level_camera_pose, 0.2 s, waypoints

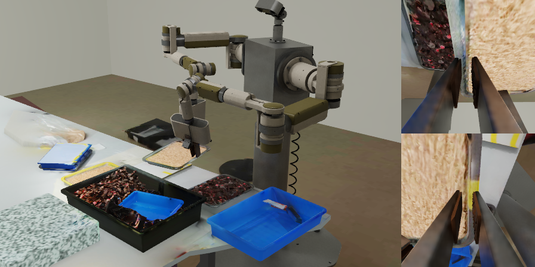R -32 690 1786, -1 100 -3, 51 3 86, 12. L -18 686 1654, 14 92 36, -86 -7 51, 12. Camera 870, 0 34 94, 100 0 0
R492672697499600497551503586012 L495671663514592536414493551012

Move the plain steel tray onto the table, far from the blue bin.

R492672697499600497551503586000 L495671664514592536414493550030
